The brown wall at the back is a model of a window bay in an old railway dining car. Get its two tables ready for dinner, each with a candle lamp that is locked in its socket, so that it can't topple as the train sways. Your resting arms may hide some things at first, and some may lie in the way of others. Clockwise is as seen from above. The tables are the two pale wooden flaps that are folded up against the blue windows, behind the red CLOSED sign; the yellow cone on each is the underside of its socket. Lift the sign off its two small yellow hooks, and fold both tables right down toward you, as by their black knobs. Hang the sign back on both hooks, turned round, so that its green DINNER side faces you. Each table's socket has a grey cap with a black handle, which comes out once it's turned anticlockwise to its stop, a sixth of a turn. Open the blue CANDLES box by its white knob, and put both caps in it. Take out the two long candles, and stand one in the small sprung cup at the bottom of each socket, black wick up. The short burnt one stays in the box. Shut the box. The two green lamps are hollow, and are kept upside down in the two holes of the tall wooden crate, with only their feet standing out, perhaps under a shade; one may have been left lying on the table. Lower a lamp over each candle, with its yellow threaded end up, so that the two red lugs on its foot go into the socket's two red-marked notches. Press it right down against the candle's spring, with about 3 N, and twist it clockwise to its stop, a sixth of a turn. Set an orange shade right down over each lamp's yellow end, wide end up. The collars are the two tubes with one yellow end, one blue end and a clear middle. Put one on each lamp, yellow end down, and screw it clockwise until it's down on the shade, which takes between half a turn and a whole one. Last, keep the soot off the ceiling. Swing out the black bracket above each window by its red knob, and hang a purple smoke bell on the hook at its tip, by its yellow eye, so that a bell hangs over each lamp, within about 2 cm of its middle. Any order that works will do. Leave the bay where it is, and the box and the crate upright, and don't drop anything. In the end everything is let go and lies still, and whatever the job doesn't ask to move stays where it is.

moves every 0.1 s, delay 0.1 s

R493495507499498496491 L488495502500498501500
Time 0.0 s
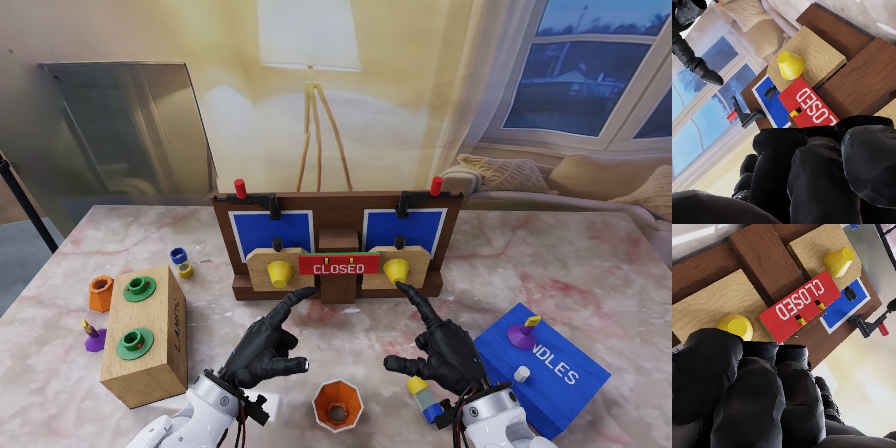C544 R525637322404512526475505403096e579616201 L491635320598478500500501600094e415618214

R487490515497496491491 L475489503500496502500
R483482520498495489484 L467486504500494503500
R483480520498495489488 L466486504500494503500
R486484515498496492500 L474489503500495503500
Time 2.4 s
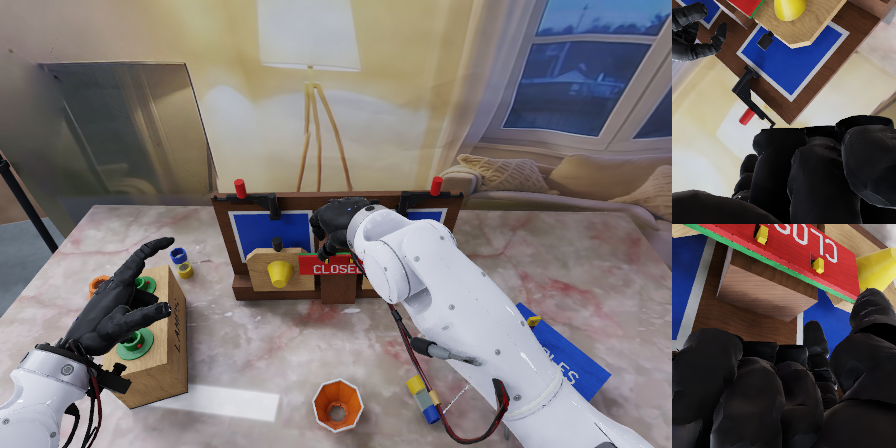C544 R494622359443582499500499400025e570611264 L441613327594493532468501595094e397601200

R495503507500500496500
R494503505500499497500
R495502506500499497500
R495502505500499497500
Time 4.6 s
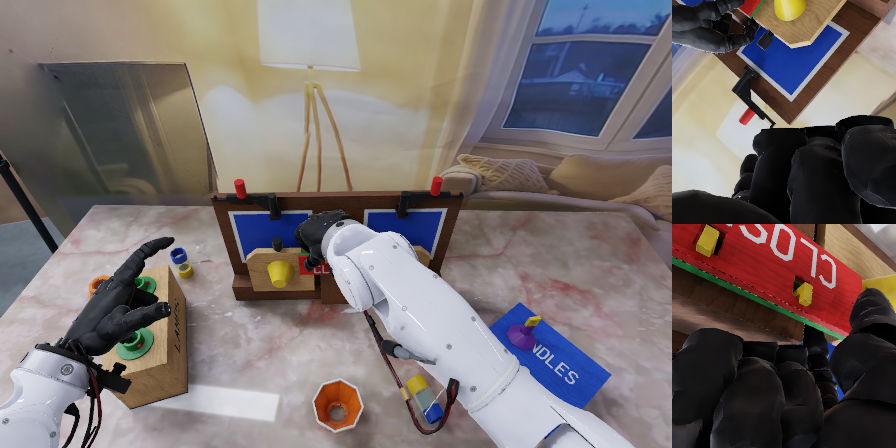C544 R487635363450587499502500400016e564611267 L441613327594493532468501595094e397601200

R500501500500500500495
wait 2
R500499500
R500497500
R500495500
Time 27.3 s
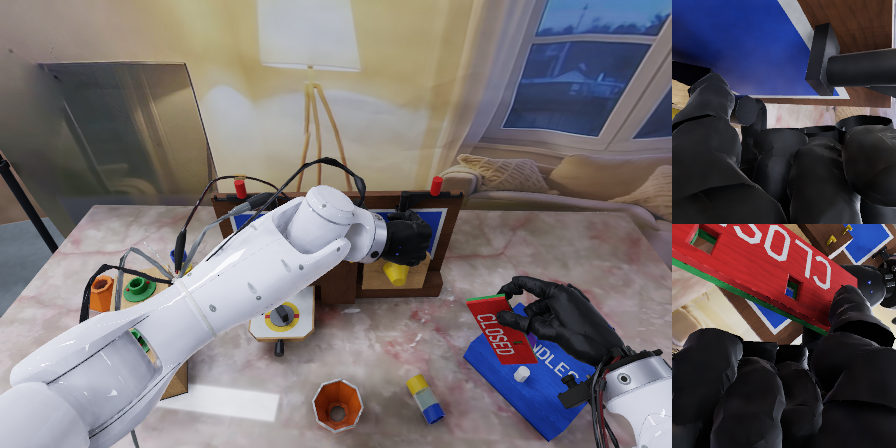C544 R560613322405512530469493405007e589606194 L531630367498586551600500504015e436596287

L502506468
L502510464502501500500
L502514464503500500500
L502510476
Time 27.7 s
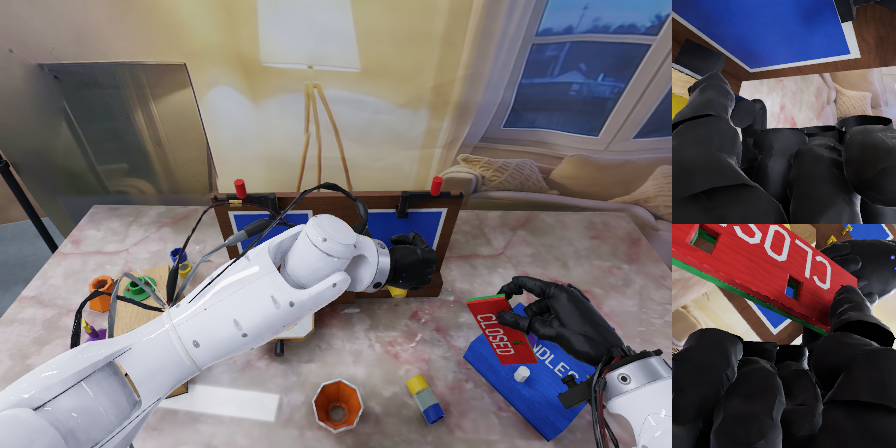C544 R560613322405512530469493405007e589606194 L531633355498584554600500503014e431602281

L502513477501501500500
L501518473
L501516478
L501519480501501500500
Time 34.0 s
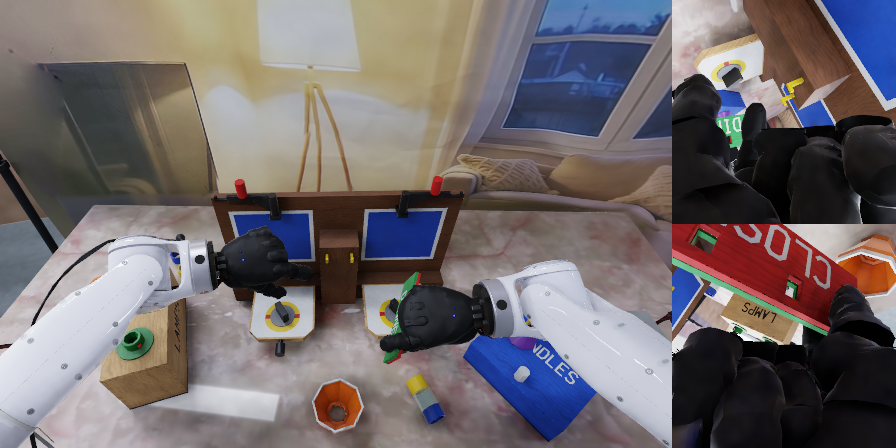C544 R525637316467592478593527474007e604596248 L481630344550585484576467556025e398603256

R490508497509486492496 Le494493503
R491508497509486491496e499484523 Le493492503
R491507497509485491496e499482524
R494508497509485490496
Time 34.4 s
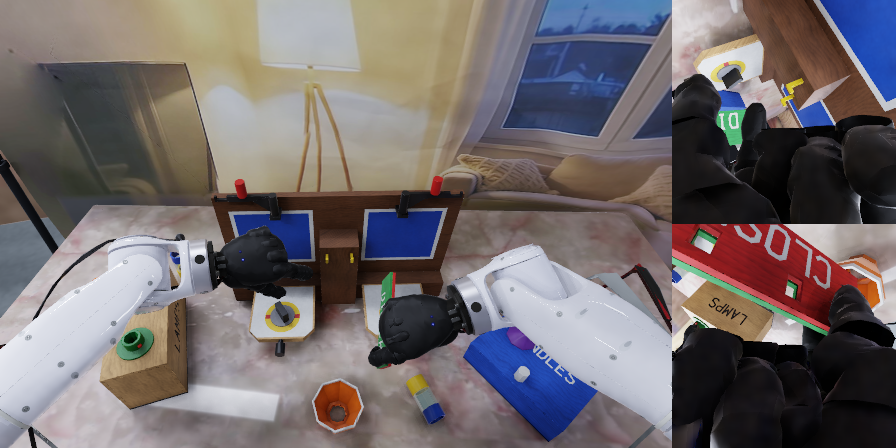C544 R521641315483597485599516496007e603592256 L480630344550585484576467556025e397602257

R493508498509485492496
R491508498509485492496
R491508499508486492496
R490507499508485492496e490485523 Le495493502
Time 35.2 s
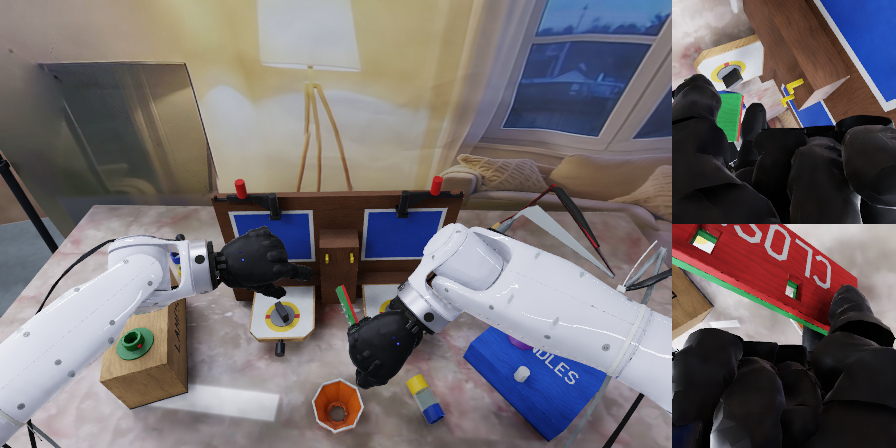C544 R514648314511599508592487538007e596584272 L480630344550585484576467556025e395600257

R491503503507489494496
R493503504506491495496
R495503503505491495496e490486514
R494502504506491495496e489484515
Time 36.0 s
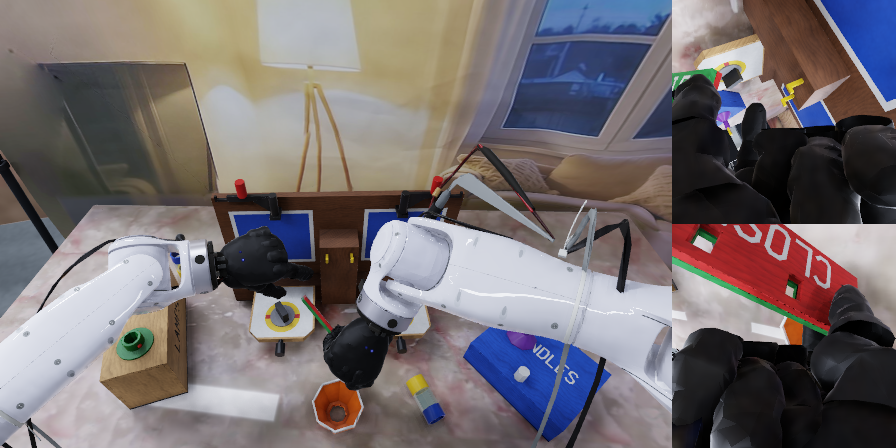C544 R509650317521594528576467556007e587577283 L481630344550585484576467556025e395600258

Le497496502
hold
hold
hold
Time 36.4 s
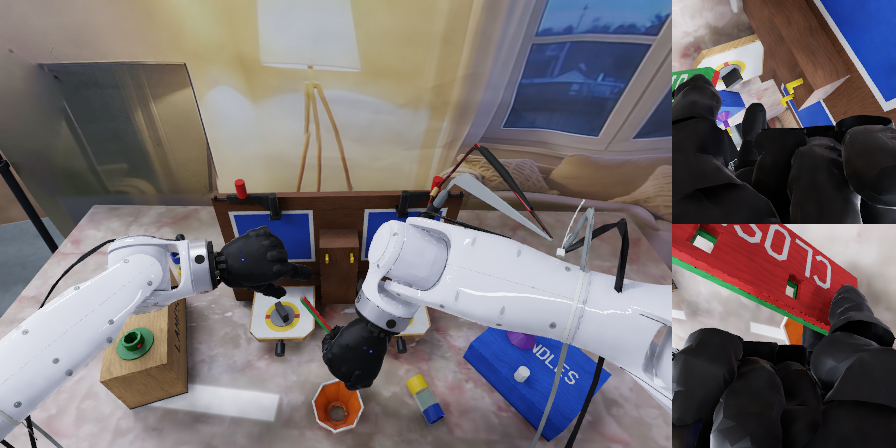C544 R509650317521594528576466556007e587577283 L481630344550585484576467556025e395599258

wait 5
L507505495
L512509491
L514512487
L509507491
L507506493
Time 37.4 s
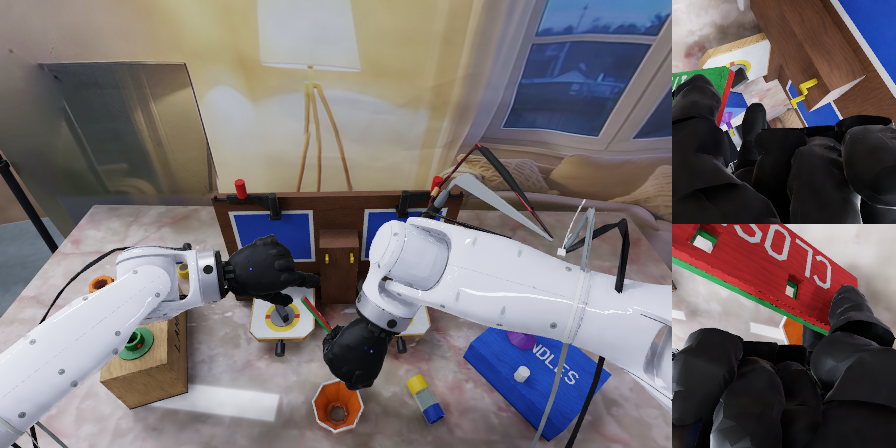C544 R509650317521594528576466556007e587577283 L484633341550585484575467557025e395600257

L507505494
L508506493
L508505494
L506504495
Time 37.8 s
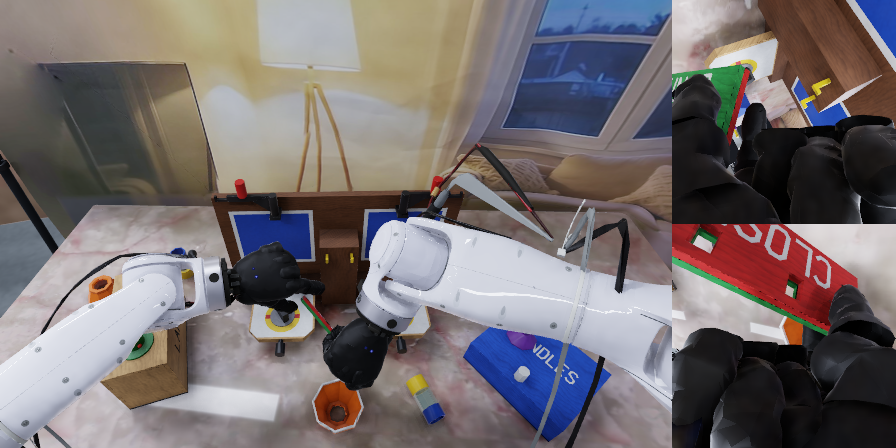C544 R509650317521594528576466556007e587577283 L486635339550585484575467557025e395601256

L506504495
L506504495
L506504495
L504503497500500500473
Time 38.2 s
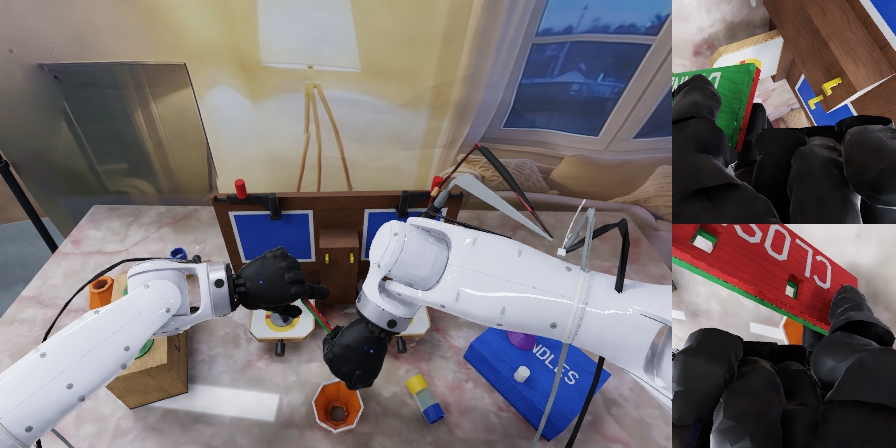C544 R509650317521594528576466556007e587577283 L487636338550585484575467557025e396602255

L502501498500500500473
L502500498
L502500499
hold
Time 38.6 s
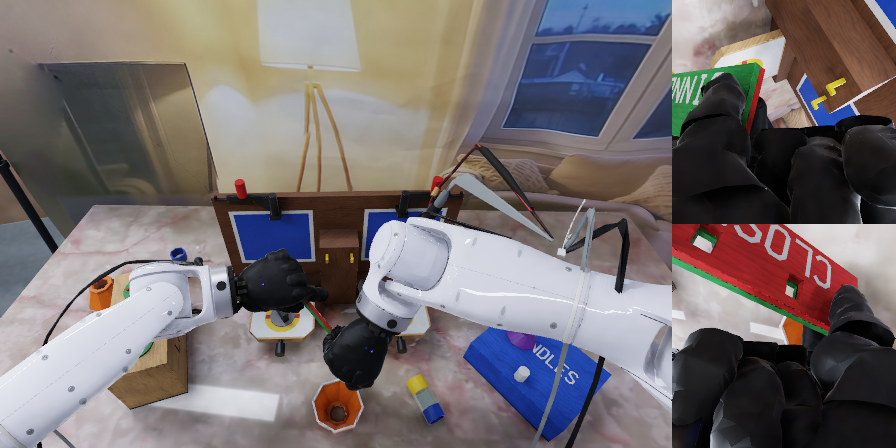C544 R509650317521594528576466556007e587577283 L488637337550585484575467557006e396602255

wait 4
R499500500500500500521
R499500500500500500521
R500500500500500500514
hold
hold
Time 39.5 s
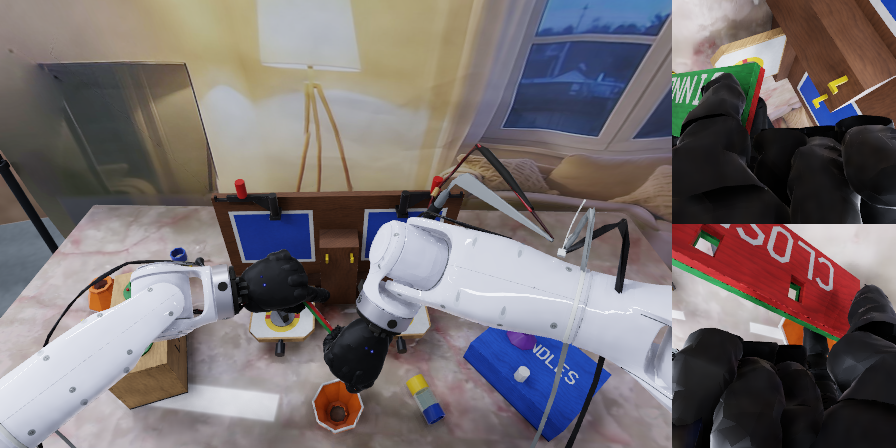C544 R509650317521594528576466556022e587577283 L489637337550585484575467557006e396602255

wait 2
R501494495
R502488490
R504479484
R506474480
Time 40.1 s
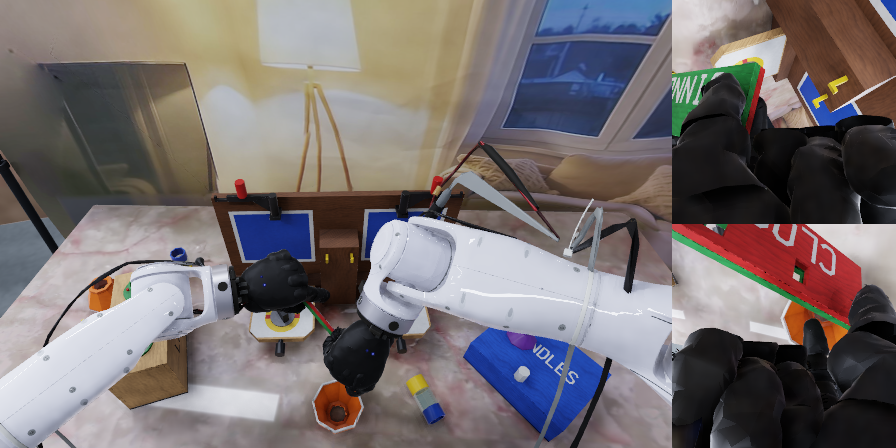C544 R509647314521594528576466556022e589576282 L489637337550585484575467557006e396602255

R510479486499504503500e520487490
R513486494497509505500e522490487
R521495503497513505500
R521499506496514506500
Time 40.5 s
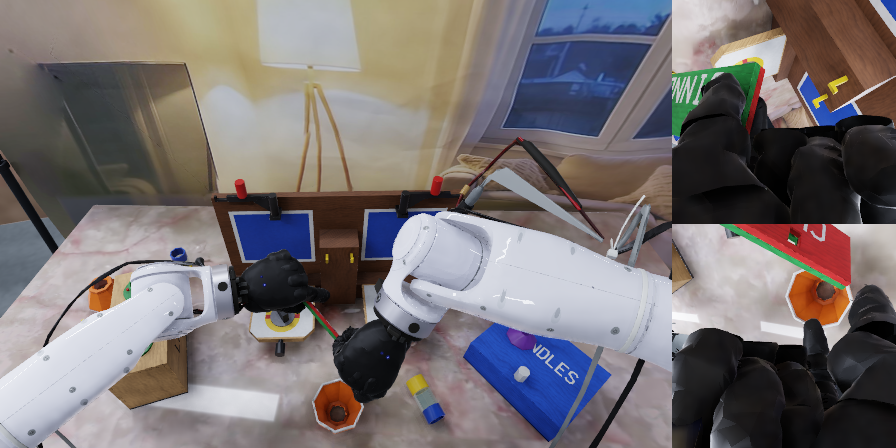C544 R513639309519595524582472550022e597572277 L489637337550585484575467557006e396602255

R523502508495516507500
R524502509495517507500
R526502509495518507500
R525501508495518507500e519496478
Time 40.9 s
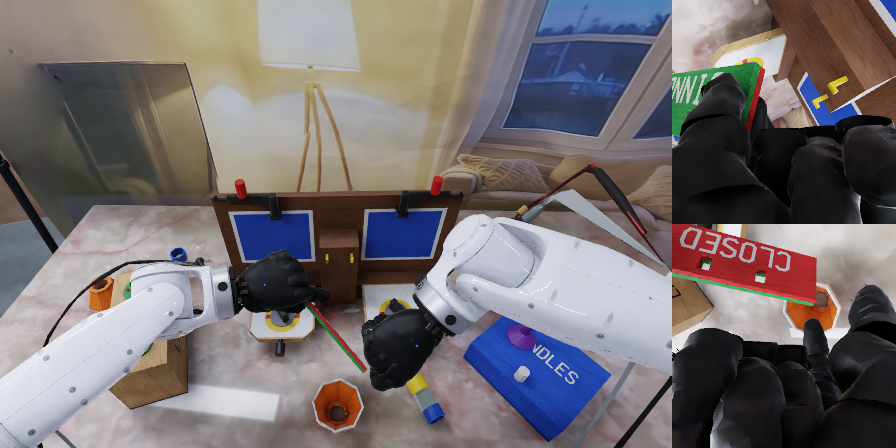C544 R522639312513598514593483532022e605573268 L489637337550585484575467557006e396602255

R525501508495518506505e517493479
R526501508495518506505
R526500508494517507500
R526499508494517506500
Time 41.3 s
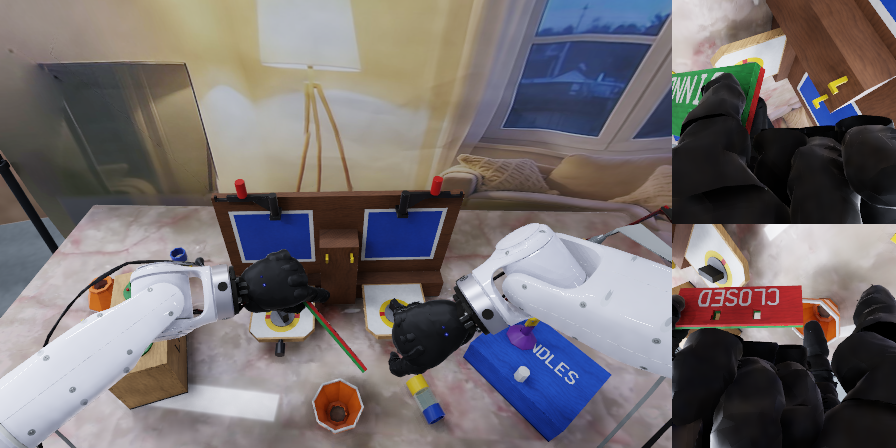C544 R531638316504600505600496508026e612572259 L489637337550585484575467557006e396602255

R525499509494518506500
R525499508495518506500
R526500508495517506500
R526500508494517507500
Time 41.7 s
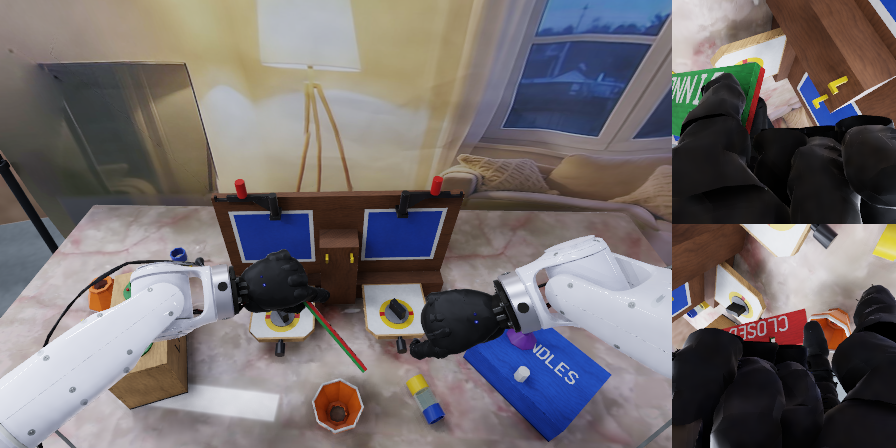C544 R540637319494600498598506483026e616571251 L489637337550585484575467557006e396602255

R526502509494518507500
R527503509495518506500
R527504508495517506505
R526504508494517506505
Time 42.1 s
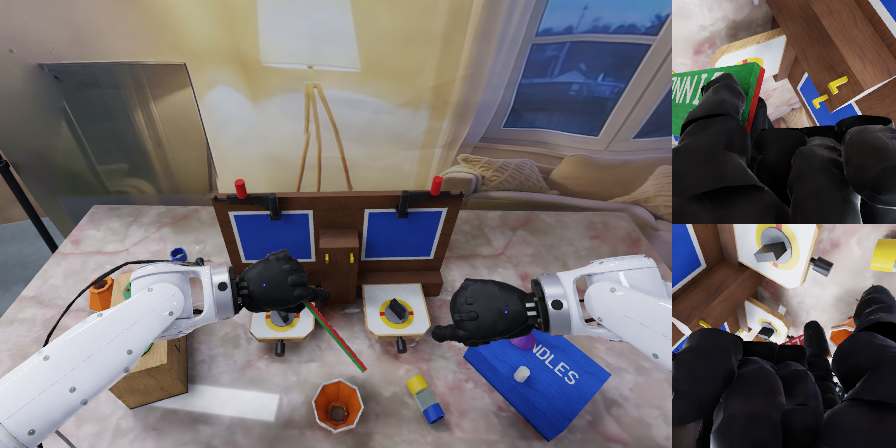C544 R550637323482598494590514458027e618569245 L489637337550585484575467557006e396602255

R526505508494517506500
R527505507495517506500
R528504506495518507500
R527504505495518507500
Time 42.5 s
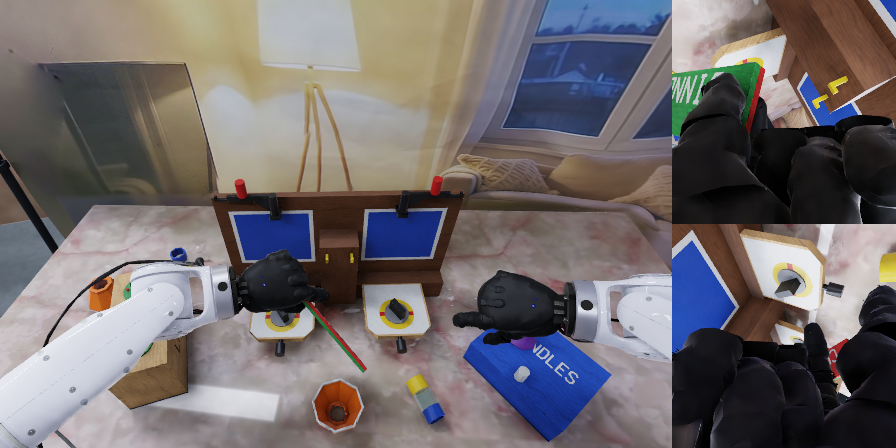C544 R560637326469595493575519437030e620567240 L489637337550585484575467557006e396602255

R527503504495517506500
R528502503495517506500
R529500503495517506500 L499500503497495497498
R528499502495517507500 L498501506494491495498
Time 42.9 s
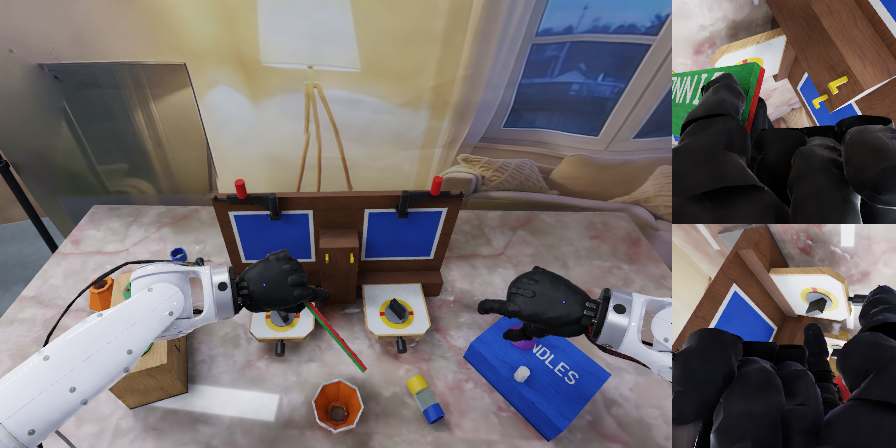C544 R570637329458591497554522419030e621565235 L488637337551585484574467558006e396603255

R528498501495517507500 L498502507492489494498
R529499500495517506500 L499501507492487493498
R528498499496517507500 L499500508491486493498
R527499499496517507500 L500500507490486492498
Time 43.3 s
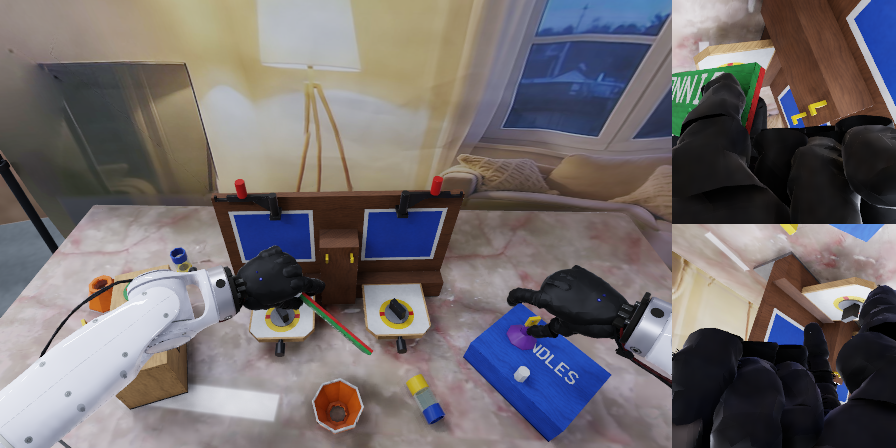C544 R581634330448585504529522407030e622561231 L487638341560578484561469573006e397605252

R527502498496517507500 L499499508491486492498
R527503499496517507500 L499500508491486492498
R524507498495516507500 L499500509490486492498
R522510499495516506500 L499499509490485492498
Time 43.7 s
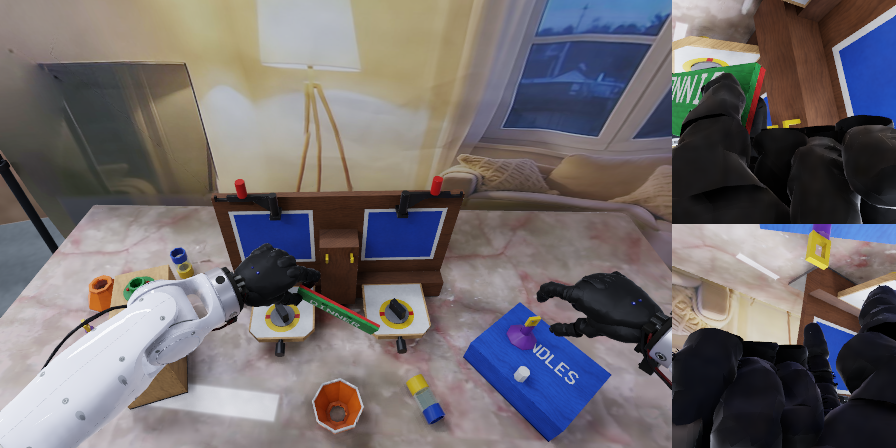C544 R592634331440579514502520402030e623558227 L486638345571569487541476588006e400608249

R519516499495517507500 L498498508491485492498
R516519499495516508500 L498498507490486492498
R510522499494514508500 L499499508490487492498
R505521501495512507500 L500498508492489493498
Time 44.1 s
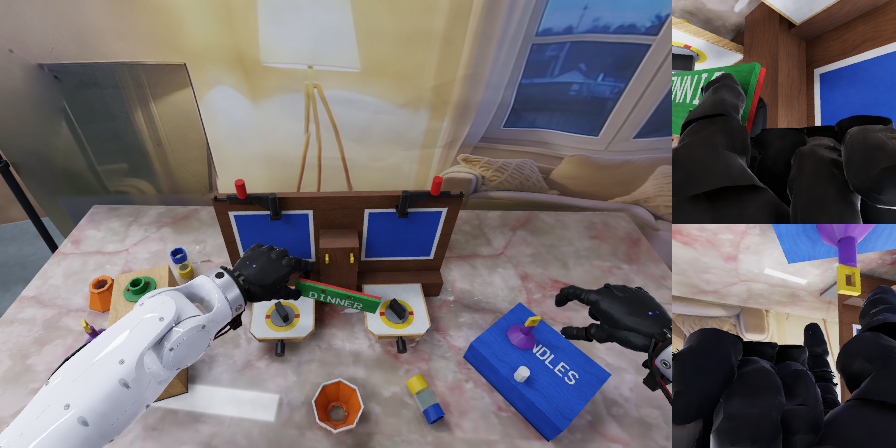C544 R600639331437573525477512404030e623559227 L485638349580560493519486597006e403611247

R502518501496510505500 L501498507494491495498
R500515500497507504500 L502498506496493496498
R498513500497505504500 L503498506497495496498
R498511500497504503500 L502499505497496497498
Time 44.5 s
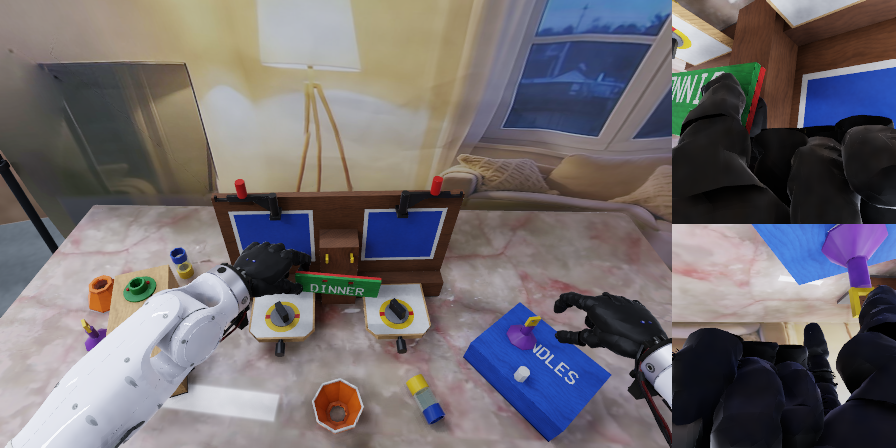C544 R601645333435569530463506407030e622561229 L485638351584555498506494600006e407614246

R499510500498504502500 L501499505497496497498
R499510500498504503500 L501498505497496497498
R498510500498504503500 L501499505497496498498
R499509500498504502500 L501498506497496498498
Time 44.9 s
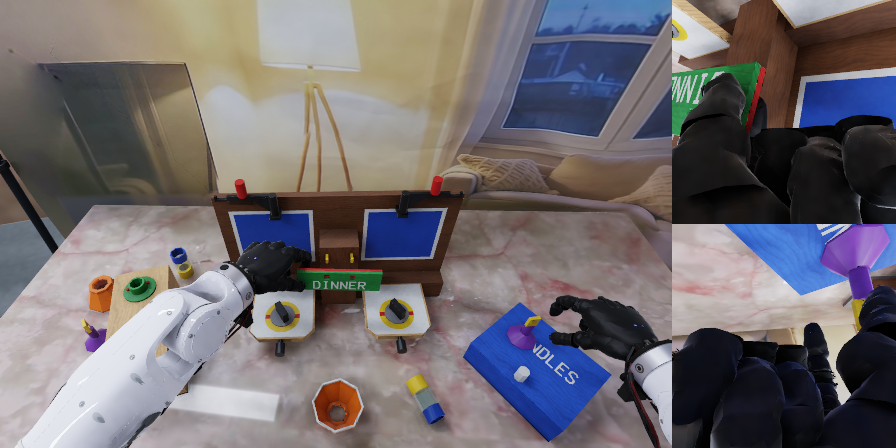C544 R601648333434567533458502409030e622563230 L486638353585552500501498600006e409615247

R499506499 L501498504499498498498
R499504498 L500498502
R499502498
R499502499
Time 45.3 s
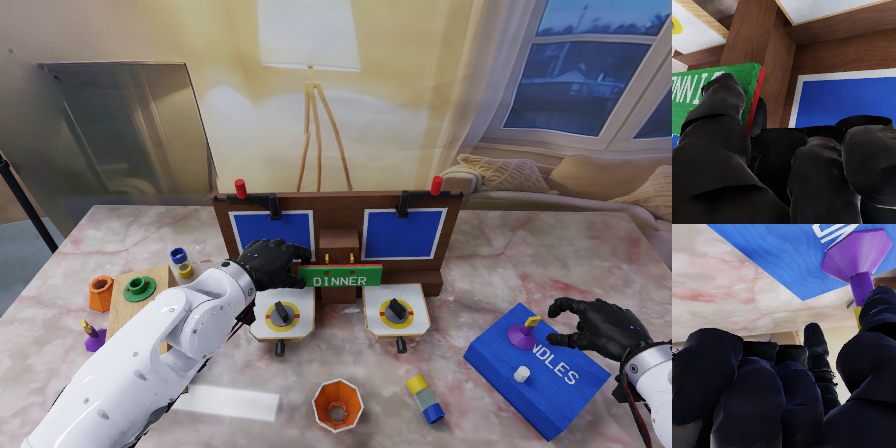C544 R600650333434567534455500411030e622564231 L486638354586551502498500600006e410615247

R500502499
R500502499
hold
hold
hold
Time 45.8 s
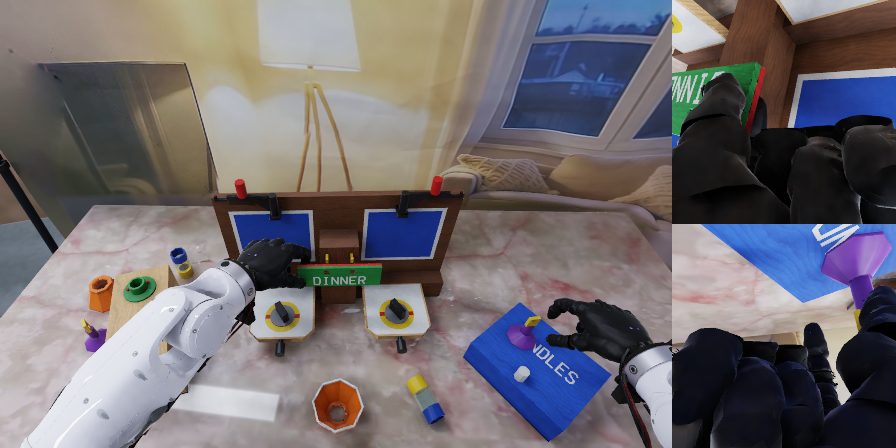C544 R600650333434567533455500411030e622564231 L486638354586550502498500600006e410615247

hold
L500499504
L499499508499499500498
L499498511
L499498510
L499499509
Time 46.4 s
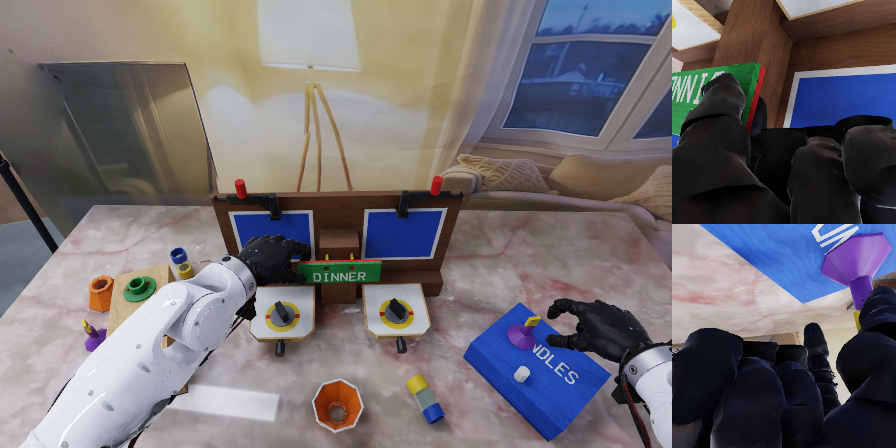C544 R600650333434567533455500411030e622565231 L486637357586550502497501600006e411615249

L499499508
L500499508
L500499509
L500500506
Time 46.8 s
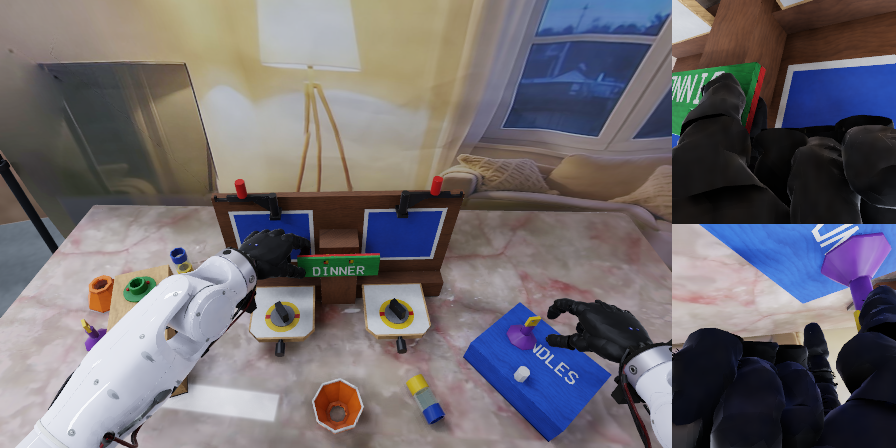C544 R600650333434567533455500411030e622565231 L485637360586550502497501600006e412615251

L500500505
L500500506
L500500505
L500500502
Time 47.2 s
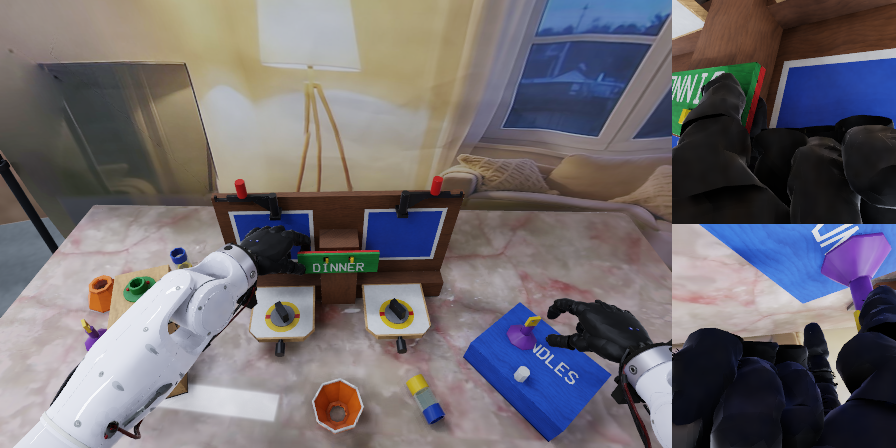C544 R600650333434567533455500411030e622565231 L485637362586550502497501600006e413615253

hold
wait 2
L501503500
L501506500501501499498
L501506500
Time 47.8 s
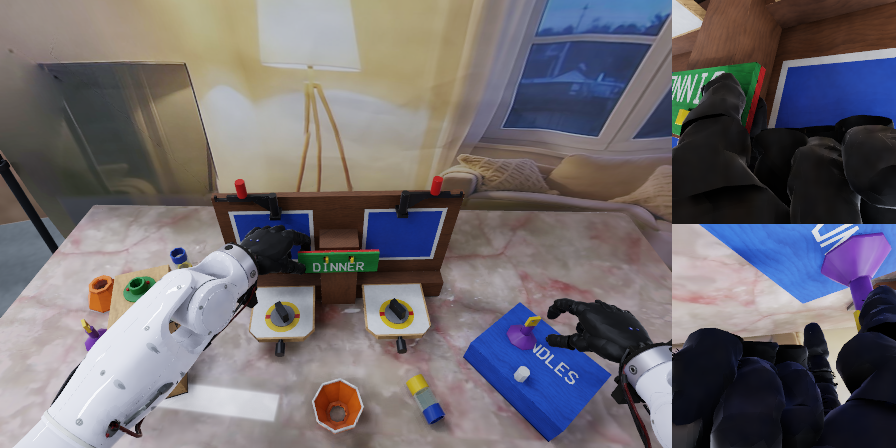C544 R600650333434567533455500411030e622565231 L485638363587550502498500600006e413615253

L500505500499500500523
L500502499499500500523
L500500499500500500515
hold
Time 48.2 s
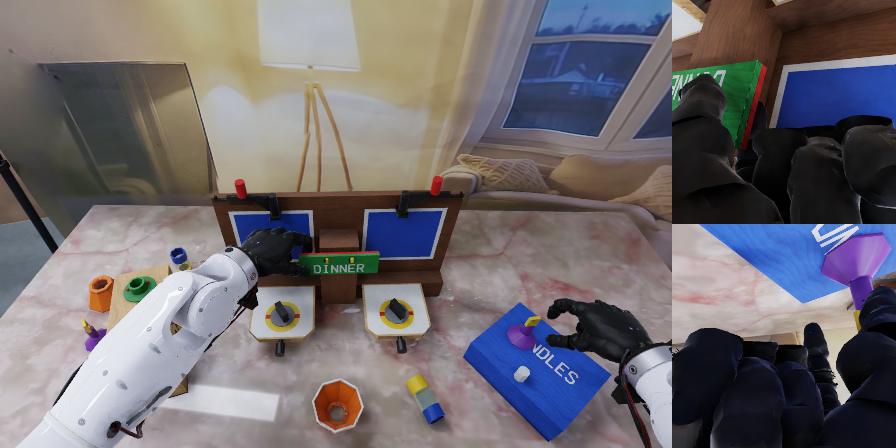C544 R600650333434567533455500411030e622565231 L485639363587549502498500600022e414615253

hold
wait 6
R505502497500502501500 L491500500
R511503494500504501500 L483500499
R508503494500506500500 L477500500
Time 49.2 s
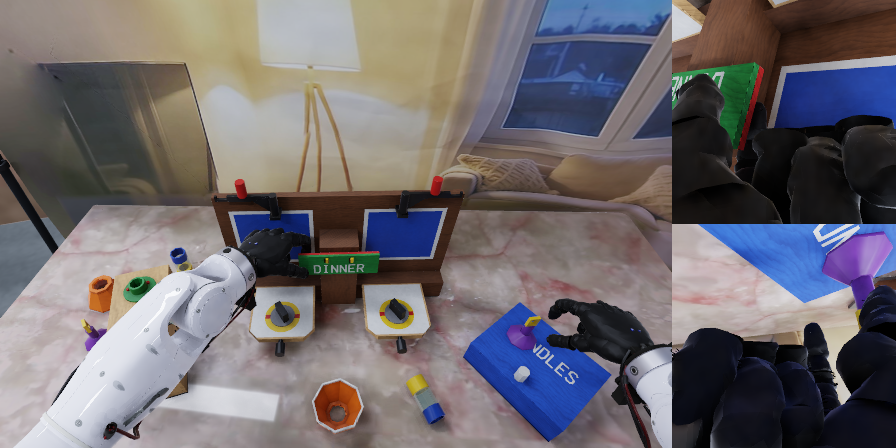C544 R601651333434566535453500411030e622565231 L484639362587550501498500600023e413615253

R503501497500506500500 L479500500
R497500498500504500500 L482500500
R498499498500504500500 L485500499
R499499498500503500500 L488500499
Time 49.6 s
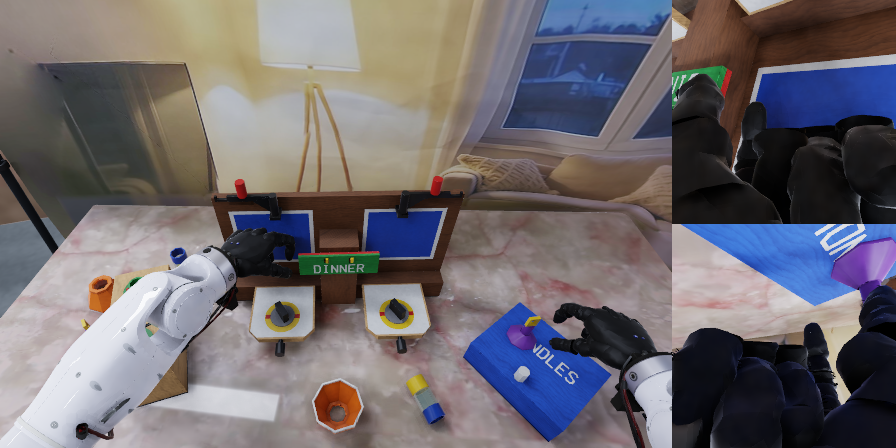C544 R602651332436566540447500415030e622564230 L476639362587550502498500600023e409613251

R499500498500502500500 L491500500
R497499499499504499500 L496500500
R495499499499506499500
R492497499500506500500
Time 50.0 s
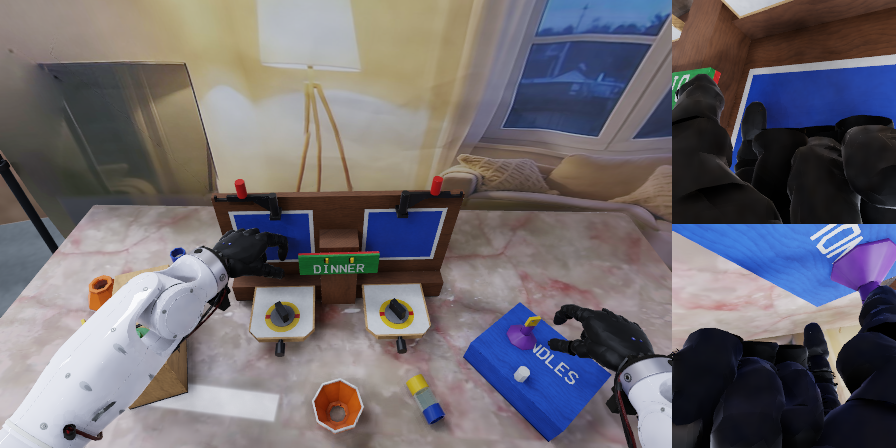C544 R601651331439567543442500419030e622564230 L473639362587550502498500600023e407613250

R491497500500506500500
R493498500500504500500
R496499501
hold
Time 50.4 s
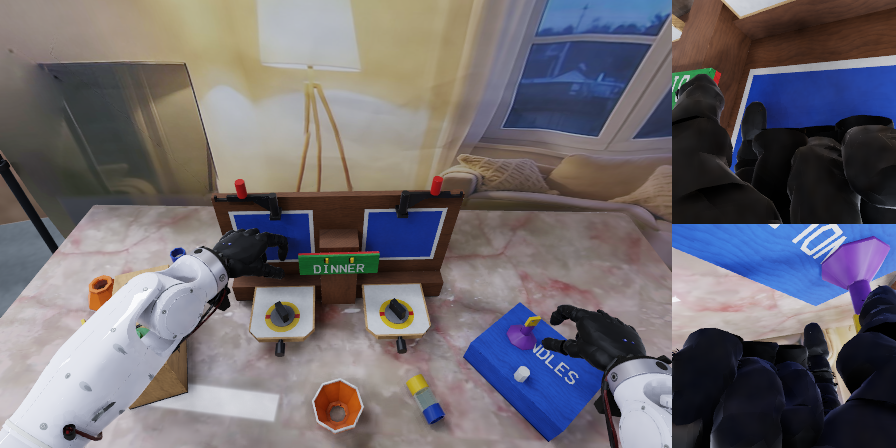C544 R599651331443567547436500423030e622564230 L473639362587550502498500600023e407613250

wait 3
R505501500500495499500
R510504499499490498500
R514504501498488496500
R514502504498487495500
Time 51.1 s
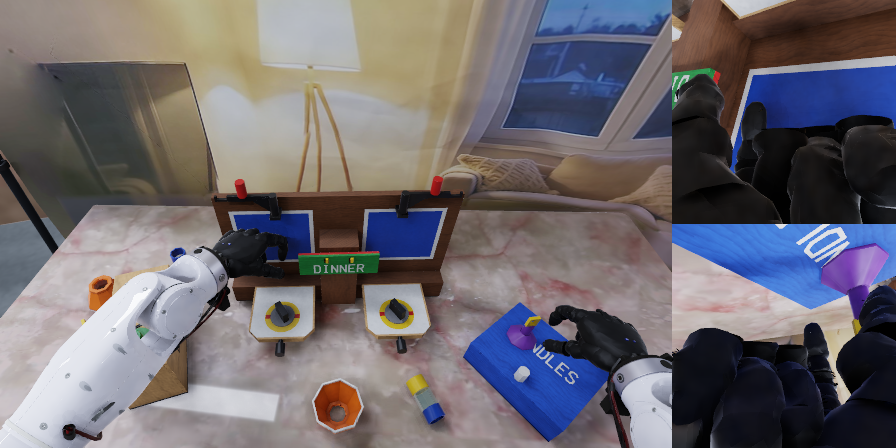C544 R600652331439568540445500417030e622564230 L473639362587550502498500600023e407613250

R510499508499486496500
R507497511499486496500
R504497512499485496500
R504496511500485496500
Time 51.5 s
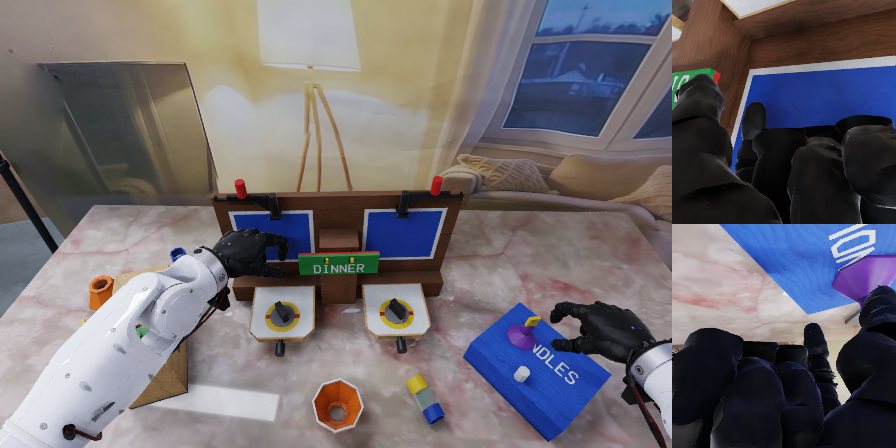C544 R603652333436573524464499407030e622565232 L473639362587550502498500600023e407613250

R506497510500485496500
R506498510500485496500
R504498511500485496500
R501499511500484496500
